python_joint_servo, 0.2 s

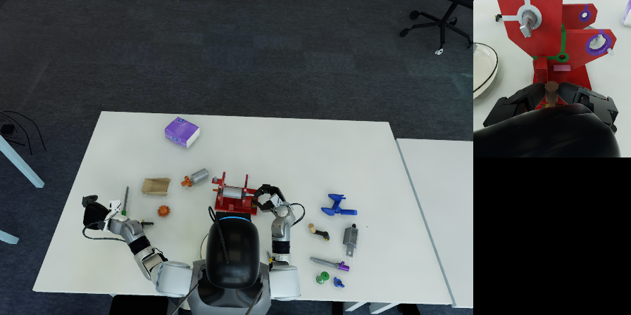R joints -24 -6 -6 -11 -36 39 37, 331 -84 64, 9 90 -43, 99 -11 -1, 15, tips -13 74 127, -13 97 125, -50 43 60. L joints -23 27 41 12 37 38 12, 292 459 96, 80 13 -59, 14 91 40, 45, tips 10 55 126, 11 109 133, 45 40 55. Camera -152 3 1053, 56 -1 -83, 2 -100 3
right.servo_j([-0.411, -0.102, -0.107, -0.189, -0.635, 0.675, 0.641])
right.gripper.move(0.015)
right.move_thumb(-0.013, 0.074, 0.127)
right.move_index(-0.013, 0.097, 0.125)
right.move_middle(-0.050, 0.043, 0.060)
left.servo_j([-0.395, 0.468, 0.722, 0.217, 0.642, 0.657, 0.205])
left.gripper.move(0.045)
left.move_thumb(0.010, 0.055, 0.126)
left.move_index(0.011, 0.109, 0.133)
left.move_middle(0.045, 0.040, 0.055)

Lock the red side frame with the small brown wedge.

right.servo_j([-0.411, -0.103, -0.111, -0.181, -0.629, 0.661, 0.640])
right.gripper.move(0.000)
left.gripper.move(0.042)
left.move_index(0.011, 0.110, 0.133)
